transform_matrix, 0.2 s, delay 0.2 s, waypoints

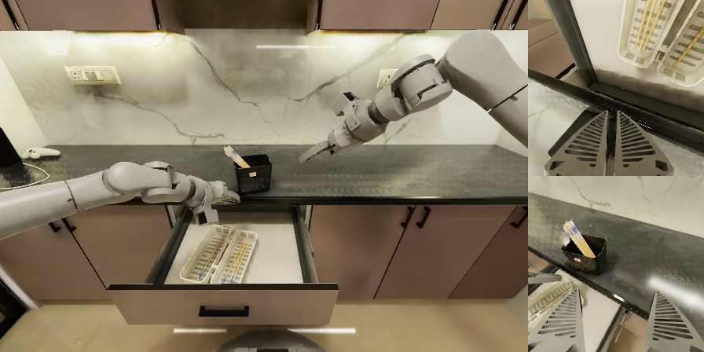R 510 -146 213, 61 34 -72, 49 -87 0, 119. L 516 132 28, 66 -42 -63, 12 88 -46, 12. Base. Camera -121 24 503, 86 0 -50, 1 -100 0
right matrix: 0.626 0.486 0.610 0.510 0.348 -0.874 0.339 -0.146 0.698 0.000 -0.716 0.213; gripper: 0.119
left matrix: -0.743 0.125 0.657 0.516 -0.222 0.881 -0.419 0.132 -0.631 -0.457 -0.627 0.028; gripper: 0.012
base: 0.000 0.000 0.000

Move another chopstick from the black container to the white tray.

right matrix: 0.633 0.481 0.606 0.510 0.344 -0.877 0.337 -0.147 0.693 -0.005 -0.721 0.213
left matrix: -0.400 0.225 0.889 0.554 -0.533 0.732 -0.425 0.177 -0.746 -0.643 -0.173 0.101
